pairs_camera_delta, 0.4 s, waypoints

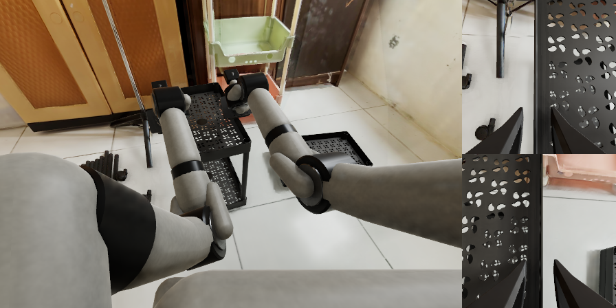R 4 -143 771, -21 5 98, 95 -23 21, 25. L -197 -94 728, -20 6 98, 95 -22 21, 25. Base. Camera 759, 0 -70 -71

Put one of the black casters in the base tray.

R: position x=-3 y=-25 z=-18 rotation rx=+3.6 ry=-0.9 rz=+0.7 grip=+2 | L: position x=-2 y=-8 z=-5 rotation rx=+1.0 ry=-0.3 rz=+0.0 grip=+2 | base forward=+0 left=+0 turn_left=+0.0
